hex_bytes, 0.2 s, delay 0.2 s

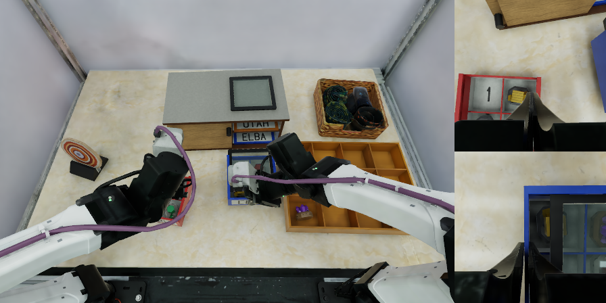R 45 648 227, -72 70 1, -2 -3 100, 4. L -132 578 272, 10 57 81, 99 1 -13, 0. Camera 709, -2 87 50, 100 2 0

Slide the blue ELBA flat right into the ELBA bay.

7DC8547DB800800800FFF7977FF7D07EA84C81DFFF
